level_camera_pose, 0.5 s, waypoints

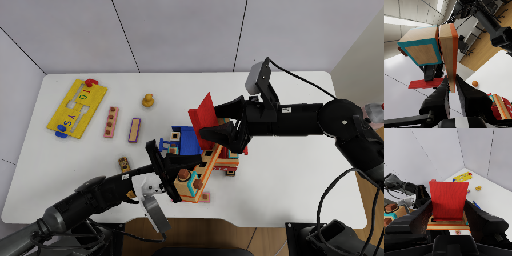R 24 457 212, -90 40 18, 36 44 82, 72. L -7 493 134, 96 -15 25, 26 81 -52, 16. Camera 854, -3 92 40, 100 4 0
R506614303410540518536544582072 L498623283596485525526581448016

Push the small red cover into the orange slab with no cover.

R506623297412547508532546583030 L497616284594476525533582453000
